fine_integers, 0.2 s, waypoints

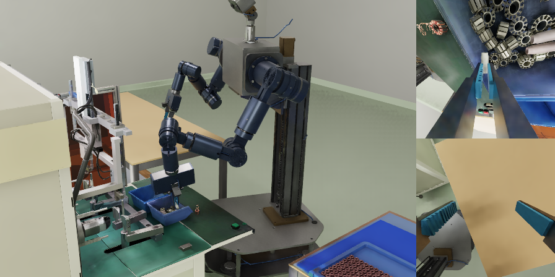R 380 -422 121, 31 2 -95, 0 -100 -2, 92. L 489 359 42, -12 -27 -95, 98 9 -15, 7. Base. Camera 796 2010 917, -24 -91 -34, -97 26 0
37983,-42210,12072,-30832,106,-4848,9162,48916,35944,4159,20089,22524,-4426,726,0,0,0

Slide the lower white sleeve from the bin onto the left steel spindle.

37991,-42206,12080,-30826,121,-4834,9162,48877,35822,5099,20239,22448,-4240,459,-4,3,-3
